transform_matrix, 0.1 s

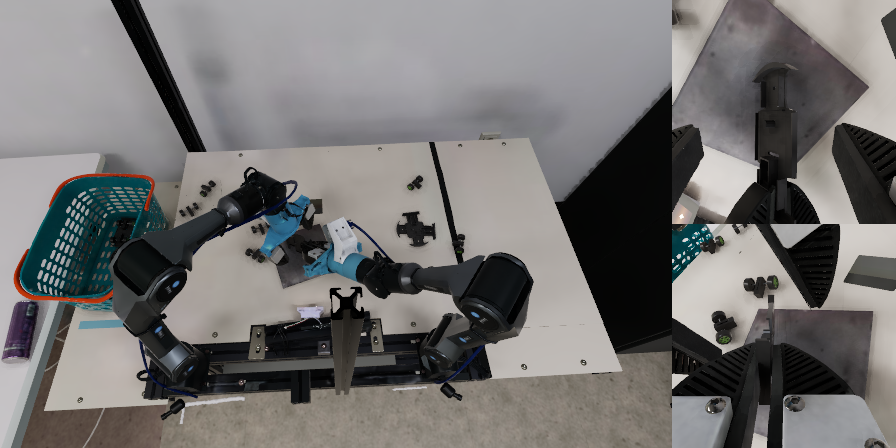R 246 1 228, 57 64 -51, 53 -77 -37, 7. L 269 33 220, 5 -15 -99, 80 -59 13, 88. Camera -172 -49 1061, 50 -2 -86, -5 -100 -1
right matrix: 0.628 0.525 0.574 0.246 0.056 -0.766 0.640 0.001 0.776 -0.370 -0.511 0.228; gripper: 0.007
left matrix: 0.600 0.799 0.048 0.269 0.795 -0.589 -0.146 0.033 -0.088 0.126 -0.988 0.220; gripper: 0.088

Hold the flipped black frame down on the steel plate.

right matrix: 0.821 0.090 0.564 0.247 -0.379 -0.653 0.655 0.002 0.427 -0.752 -0.502 0.230; gripper: 0.000
left matrix: 0.601 0.798 0.047 0.270 0.794 -0.590 -0.146 0.031 -0.089 0.125 -0.988 0.216
